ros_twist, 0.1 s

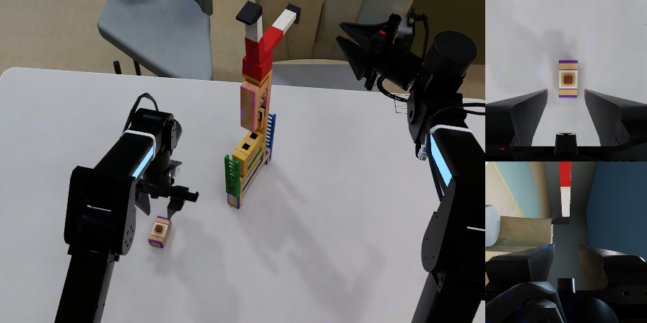R 598 -215 441, 69 73 0, -1 0 100, 31. L 423 151 88, -30 8 -95, 28 96 -1, 47. Camera 6 -11 1023, 50 -2 -86, -4 -100 1

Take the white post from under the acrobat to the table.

right_twist: {linear: {x: 0.000, y: 0.000, z: 0.000}, angular: {x: 0.00, y: 0.00, z: 0.00}}
right_gripper: {position: 0.032}
left_twist: {linear: {x: 0.000, y: 0.000, z: 0.000}, angular: {x: 0.00, y: 0.00, z: 0.00}}
left_gripper: {position: 0.049}
